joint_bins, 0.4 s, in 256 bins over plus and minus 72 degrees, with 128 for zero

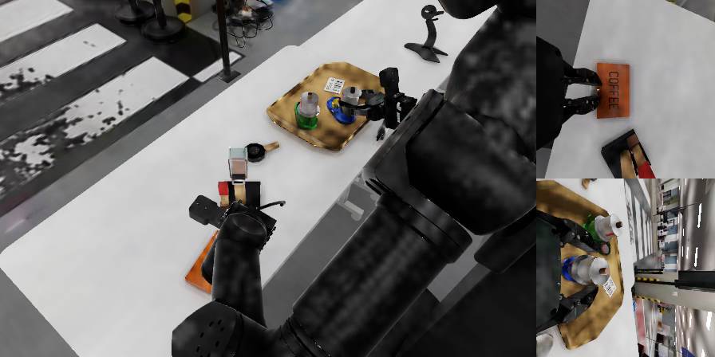R joints 18 -38 19 -89 -42 -16 -29, 410 -410 86, 88 -27 -40, -29 -96 0, 79. L joints -23 59 -59 -107 108 21 58, 334 268 46, 25 6 -97, 21 -98 0, 24. Camera 5 535 918, 38 -48 -79, -78 -62 0

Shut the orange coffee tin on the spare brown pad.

128 128 128 128 128 128 128 210 128 128 128 129 128 129 127 101
